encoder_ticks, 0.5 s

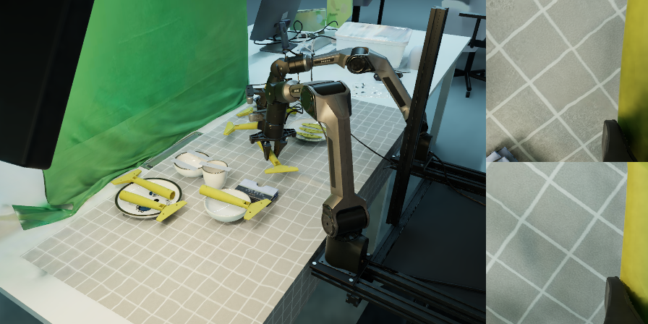R joints 17 131 -109 3 52 -23, 491 -120 54, 23 18 -96, 62 -78 1, 27. L joints -35 110 -82 3 57 1, 336 63 66, 12 -8 -99, -61 -79 -1, 24. Camera -250 1087 746, 48 -71 -52, -83 -56 0
2240,3535,806,2082,2641,1783,27,1645,3300,1112,2079,2698,2060,24

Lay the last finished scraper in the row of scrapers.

2228,3615,690,1996,2650,2090,15,1621,3303,1143,2038,2669,2324,13
